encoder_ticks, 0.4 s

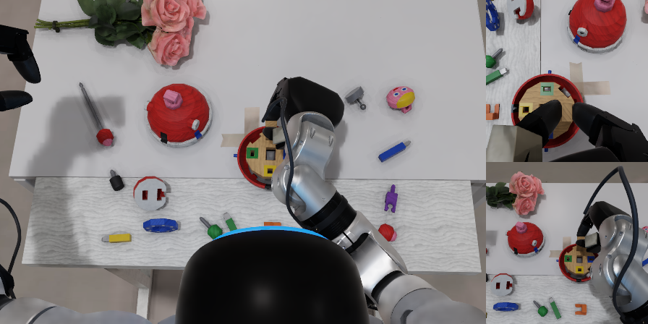R joints -43 4 33 7 -73 64 36, 334 -1 104, 4 50 -86, 100 -7 1, 9, tips -7 70 124, -11 86 121, -48 36 55. L joints -37 70 18 20 -5 -15 -55, 301 274 308, -4 -61 -79, 90 -38 24, 12, tips 16 76 122, 16 93 127, 51 47 52. Camera -1 2 845, 35 5 -93, -1 -100 -6
1555,2091,2425,2130,1219,2778,2455,9,-7,70,124,-11,86,121,-48,36,55,1632,2843,2250,2280,1988,1883,1426,12,16,76,122,16,93,127,51,47,52

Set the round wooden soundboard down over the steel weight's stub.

1565,2100,2411,2143,1238,2763,2424,0,-7,70,124,-11,86,122,-48,36,55,1632,2843,2250,2280,1988,1883,1426,15,16,76,121,16,93,126,51,47,52
